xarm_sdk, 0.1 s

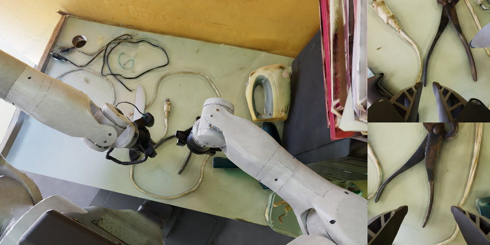R 288 -42 61, -17 14 -98, 15 -97 -17, 67. L 252 89 66, 15 -30 -94, -36 -91 23, 16. Camera 174 -69 842, 24 11 -97, 42 -91 0
right.set_servo_cartesian([287.8, -41.8, 61.0, -170.2, 8.1, 9.9])
right.set_gripper_position(693)
left.set_servo_cartesian([251.5, 89.2, 66.0, 166.4, -13.9, -18.3])
left.set_gripper_position(162)

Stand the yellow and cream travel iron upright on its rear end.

right.set_servo_cartesian([315.6, -37.4, 65.2, -170.9, 4.8, 8.7])
right.set_gripper_position(702)
left.set_servo_cartesian([251.3, 89.3, 65.9, 166.4, -13.8, -18.3])
left.set_gripper_position(164)
